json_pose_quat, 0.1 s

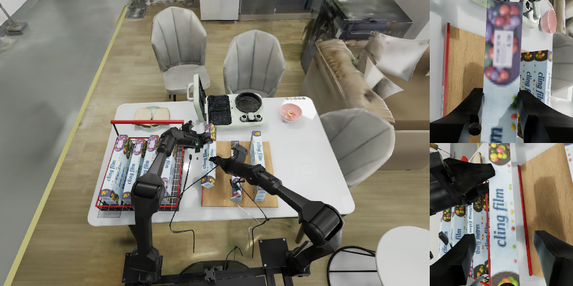R 355 4 215, 56 55 -61, -5 -72 -69, 68. L 483 59 181, 30 -64 -71, -3 -75 66, 37. Camera -118 30 1055, 57 -1 -82, -4 -100 -1
{"right": {"position": [0.355, 0.004, 0.215], "rotation": [0.351, -0.888, 0.132, -0.265], "gripper": 0.068}, "left": {"position": [0.483, 0.059, 0.181], "rotation": [0.350, 0.925, 0.039, 0.145], "gripper": 0.037}}

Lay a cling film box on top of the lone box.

{"right": {"position": [0.357, 0.005, 0.228], "rotation": [0.360, -0.882, 0.130, -0.275]}, "left": {"position": [0.483, 0.049, 0.197], "rotation": [0.381, 0.911, 0.041, 0.151], "gripper": 0.022}}
